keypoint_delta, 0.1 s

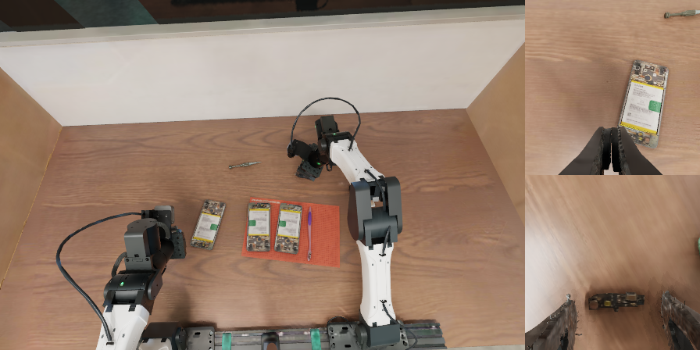R 124 848 489, -36 91 20, 42 -4 90, 62. L -256 721 223, -3 73 69, 100 0 4, 0. Camera 873, -2 88 48, 100 2 0

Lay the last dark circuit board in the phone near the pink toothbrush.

R499511501497498489500502498 L500500500500500500500500500
